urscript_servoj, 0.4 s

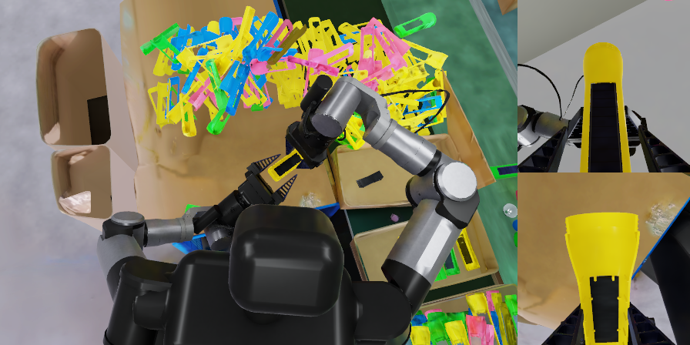R joints -88 -53 58 -93 -100 88 20, 380 -69 274, -1 19 -98, -74 -66 -12, 42. L joints -37 36 -80 -88 58 -62 -60, 361 -50 266, 57 -70 42, 73 67 12, 69. Camera 12 13 1231, 32 1 -95, 6 -100 1
servoj([-1.5407, -0.9237, 1.0089, -1.6272, -1.7415, 1.5376, 0.3405]) # right
rq_move(152) # right
servoj([-0.6398, 0.6325, -1.3935, -1.5349, 1.0205, -1.0737, -1.0413]) # left
rq_move(84) # left

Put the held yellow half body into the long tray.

servoj([-1.5462, -1.0518, 0.9529, -1.7220, -1.8243, 1.6099, 0.2455]) # right
rq_move(177) # right
servoj([-0.5989, 0.8420, -1.3880, -1.6787, 0.9444, -1.0213, -0.8480]) # left
rq_move(81) # left
